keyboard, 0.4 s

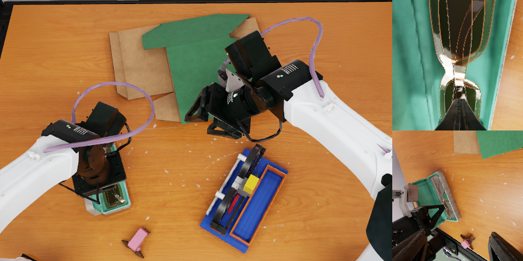R -4 694 314, -67 74 0, 73 66 -17, 56. L -209 813 223, 0 100 -1, 94 0 33, 0. Camera 850, -2 92 40, 100 2 0

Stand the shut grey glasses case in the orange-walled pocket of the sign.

L> a7 r72 w16 i1
